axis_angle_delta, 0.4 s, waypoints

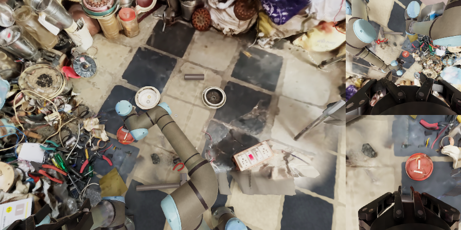R 606 187 114, 0 0 -100, 43 90 0, 30. L 258 225 724, 47 2 -88, -3 100 1, 87. Camera 320 -19 1151, 31 -3 -95, -7 -100 0

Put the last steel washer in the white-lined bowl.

right position: 5.8 -11.7 -3.4; rotation: -0.14 -0.55 0.82 0.2; gripper: 3.1
